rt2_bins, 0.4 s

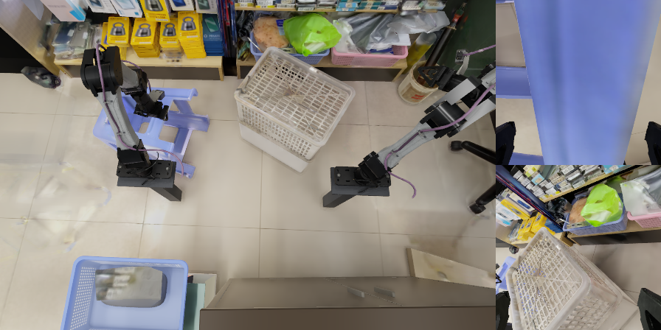R 325 -576 670, 70 61 -39, 31 -74 -60, 88. L 283 439 345, -4 -9 -100, -21 -97 9, 89. Camera -284 -1 1507, 29 2 -96, 4 -100 -1

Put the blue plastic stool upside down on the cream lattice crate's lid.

0 128 128 128 128 128 128 0 127 128 115 128 128 128 0
